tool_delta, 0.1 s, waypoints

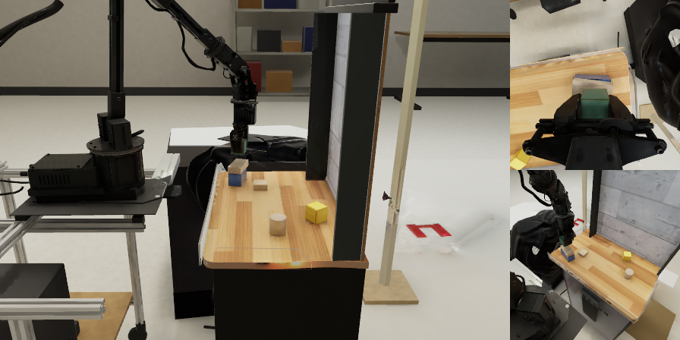R -34 272 899, -1 100 0, 15 1 99, 30. Camera 359, 0 35 94, 100 0 0

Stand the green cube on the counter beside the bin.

R498501495499497499488
